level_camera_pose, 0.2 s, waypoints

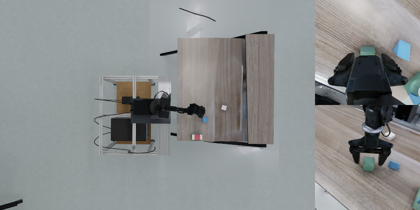R 179 1939 -39, 0 100 0, 54 0 -84, 50. Camera 1978, -3 100 0, 100 3 0
R545985240500600500554500416050

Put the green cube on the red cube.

R545987240499600500554501416051
